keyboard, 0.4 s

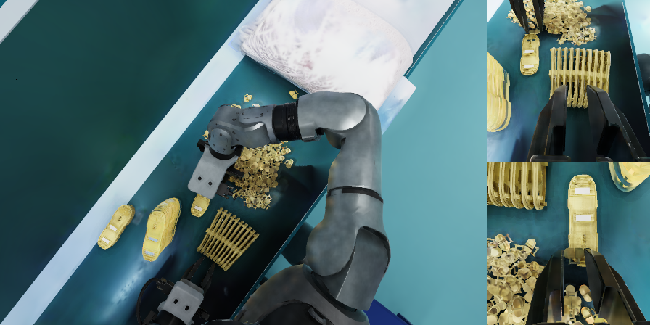R -56 729 59, -17 88 -44, -90 4 44, 18. L -70 687 -106, 46 51 73, 85 0 -53, 17. Camera 759, 0 99 13, 100 0 0

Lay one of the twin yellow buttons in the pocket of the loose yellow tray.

R> a1 f11 x5
